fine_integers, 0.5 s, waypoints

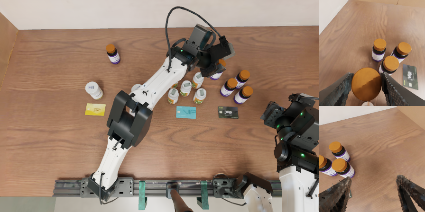R 266 -369 175, 74 -33 -58, -41 -91 0, 69. L 450 -183 164, 19 -79 -58, -98 -21 -3, 40. Camera 63 39 788, 33 2 -94, 0 -100 -2
26634,-36922,17543,25775,-5523,13203,6913,44998,-18258,16378,18475,-15195,9806,3987

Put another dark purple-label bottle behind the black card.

26615,-36936,17542,25786,-5534,13202,6902,44135,-18949,10158,18210,-15393,8973,0
